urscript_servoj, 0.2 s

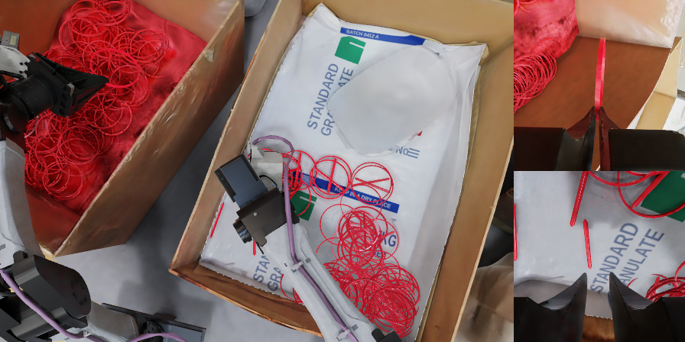R joints 46 118 98 -62 5 33, 273 58 244, 15 3 -99, 21 -98 1, 21. L joints 37 112 98 -36 44 -40, 454 403 370, 78 -28 -55, 45 -35 82, 3. Camera 231 57 1097, 17 4 -98, 23 -97 0
servoj([0.8060, 2.0628, 1.7040, -1.0857, 0.0956, 0.5835]) # right
rq_move(193) # right
servoj([0.6462, 1.9621, 1.7019, -0.6204, 0.7712, -0.6899]) # left
rq_move(246) # left

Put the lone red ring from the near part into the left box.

servoj([0.7343, 1.9769, 1.6672, -1.0093, 0.1900, 0.5384]) # right
rq_move(192) # right
servoj([0.6533, 2.0111, 1.6007, -0.5071, 0.7758, -0.6823]) # left
rq_move(255) # left
